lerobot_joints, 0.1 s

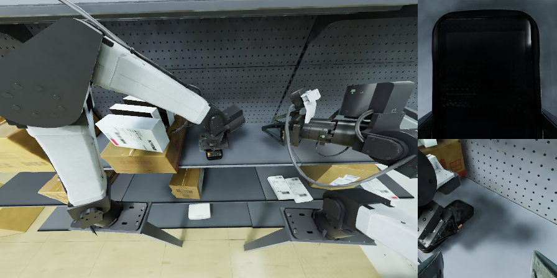R joints 7 35 22 -12 -35 -15, 233 -183 181, 66 67 -35, 71 -71 -1, 65. L joints -58 112 71 -34 -25 -62, 275 7 29, 49 3 -87, 13 -99 4, 71. Camera -79 3 417, 71 4 -70, 4 -100 -2
{"right_j1.pos": 7.2, "right_j2.pos": 35.0, "right_j3.pos": 21.7, "right_j4.pos": -12.2, "right_j5.pos": -35.3, "right_j6.pos": -14.9, "right_grip.pos": 67, "left_j1.pos": -57.7, "left_j2.pos": 112.1, "left_j3.pos": 71.0, "left_j4.pos": -33.7, "left_j5.pos": -25.2, "left_j6.pos": -62.4, "left_grip.pos": 72}

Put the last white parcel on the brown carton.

{"right_j1.pos": 7.2, "right_j2.pos": 35.0, "right_j3.pos": 21.7, "right_j4.pos": -12.2, "right_j5.pos": -35.3, "right_j6.pos": -14.9, "right_grip.pos": 67, "left_j1.pos": -57.8, "left_j2.pos": 112.6, "left_j3.pos": 69.1, "left_j4.pos": -33.0, "left_j5.pos": -28.6, "left_j6.pos": -61.6, "left_grip.pos": 50}
